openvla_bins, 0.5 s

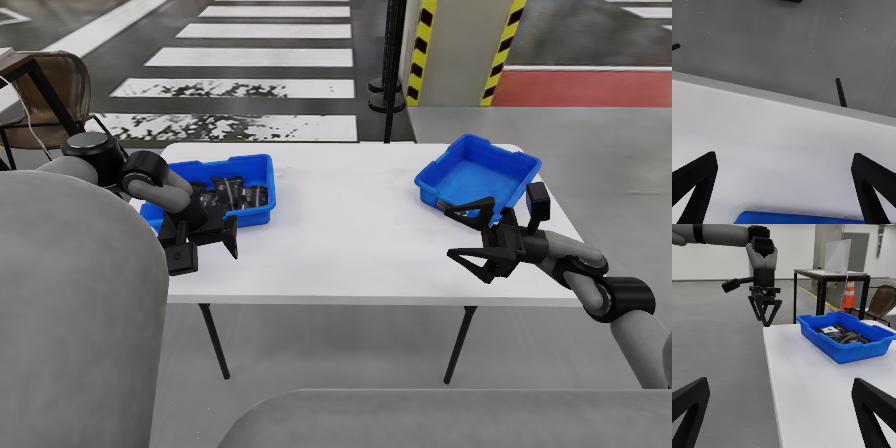R 190 13 537, -98 -18 7, 17 -71 69, 89. L -229 62 610, 12 74 66, -98 19 -4, 84. Base. Camera 623, 0 -70 -72

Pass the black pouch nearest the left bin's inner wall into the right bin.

128 128 128 128 128 128 252 128 128 128 128 128 128 238 148 128 128
